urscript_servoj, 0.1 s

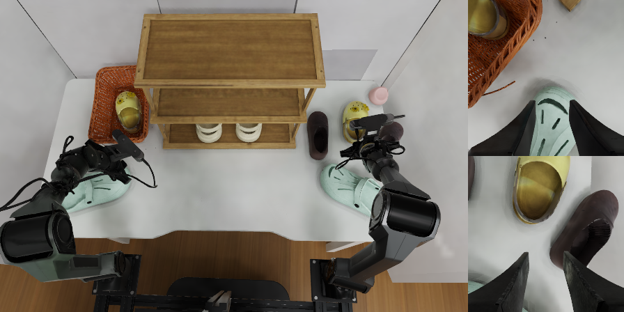R joints -14 104 -49 -38 12 13, 388 -426 89, 46 -23 -86, 9 -95 30, 34. L joints 10 88 -42 -11 30 64, 303 343 114, 30 0 -95, -65 -73 -20, 36. Camera -25 -31 1021, 37 2 -93, 4 -100 -1
servoj([-0.2470, 1.8127, -0.8611, -0.6688, 0.2053, 0.2340]) # right
rq_move(168) # right
servoj([0.1693, 1.5332, -0.7295, -0.1876, 0.5194, 1.1109]) # left
rq_move(162) # left

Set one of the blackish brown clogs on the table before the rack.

servoj([-0.2629, 1.8578, -0.9603, -0.5528, 0.2998, 0.3064]) # right
servoj([0.2467, 1.5373, -0.7596, -0.3125, 0.5640, 1.0848]) # left
rq_move(164) # left
